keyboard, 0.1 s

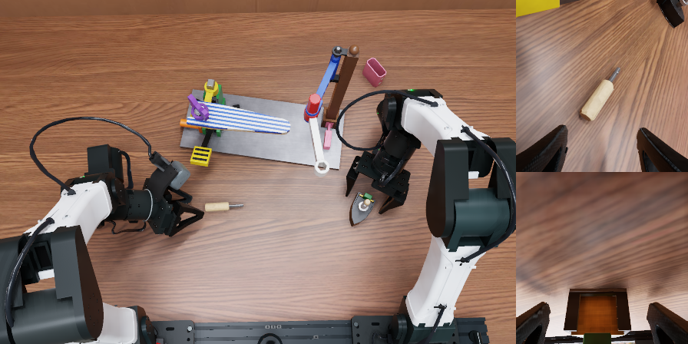R 231 891 246, -24 86 -45, 88 0 -47, 74. L -130 856 221, 77 63 14, 53 -49 -69, 51. Camera 912, 0 95 33, 100 0 0

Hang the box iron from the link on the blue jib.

L> f2 i2 e3
